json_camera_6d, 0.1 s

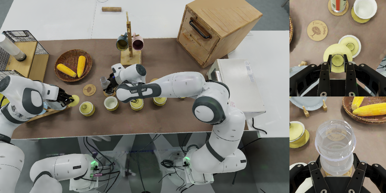R -258 -72 1037, -70 19 69, 13 -91 38, 70. L -433 13 909, 28 18 94, 58 75 -31, 28. Camera 1025, 0 -38 -92
{"right": {"position": [-0.258, -0.072, 1.037], "rotation": [-0.699, -0.359, -0.618, 0.131, -0.914, 0.383], "gripper": 0.070}, "left": {"position": [-0.433, 0.013, 0.909], "rotation": [0.765, -0.635, -0.107, 0.581, 0.752, -0.312], "gripper": 0.028}}

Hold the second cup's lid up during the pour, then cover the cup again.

{"right": {"position": [-0.254, -0.074, 1.036], "rotation": [-0.704, -0.351, -0.618, 0.127, -0.917, 0.377], "gripper": 0.088}, "left": {"position": [-0.434, 0.013, 0.909], "rotation": [0.765, -0.636, -0.106, 0.581, 0.751, -0.312], "gripper": 0.000}}
